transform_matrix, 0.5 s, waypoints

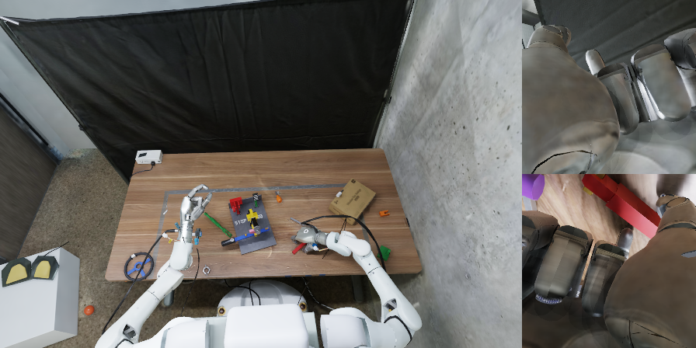R 421 -188 12, 2 1 -100, -79 -62 -2, 36, tips -44 -142 232, -41 -187 234, -13 -144 130, 6 -146 130, 25 -150 123. L 530 201 377, 47 -84 26, 88 46 -12, 24, tips -35 146 235, -35 176 234, -12 143 138, 9 144 134, 28 149 125. Camera -86 2 1391, 56 -1 -83, -4 -100 -2
right matrix: 0.616 -0.788 0.019 0.421 -0.788 -0.616 0.006 -0.188 0.007 -0.019 -1.000 0.012; gripper: 0.036; thumb: -0.044 -0.142 0.232; index: -0.041 -0.187 0.234; middle: -0.013 -0.144 0.130; ring: 0.006 -0.146 0.130; little: 0.025 -0.150 0.123
left matrix: 0.018 0.882 0.471 0.530 -0.283 0.456 -0.844 0.201 -0.959 -0.118 0.258 0.377; gripper: 0.024; thumb: -0.035 0.146 0.235; index: -0.035 0.176 0.234; middle: -0.012 0.143 0.138; ring: 0.009 0.144 0.134; little: 0.028 0.149 0.125

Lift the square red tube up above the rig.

right matrix: 0.616 -0.788 0.012 0.421 -0.788 -0.616 0.008 -0.187 0.001 -0.015 -1.000 0.010; gripper: 0.000; thumb: -0.037 -0.153 0.228; index: -0.037 -0.173 0.230
left matrix: 0.018 0.883 0.470 0.530 -0.283 0.455 -0.844 0.201 -0.959 -0.118 0.258 0.377; gripper: 0.026; thumb: -0.035 0.146 0.234; index: -0.035 0.175 0.233
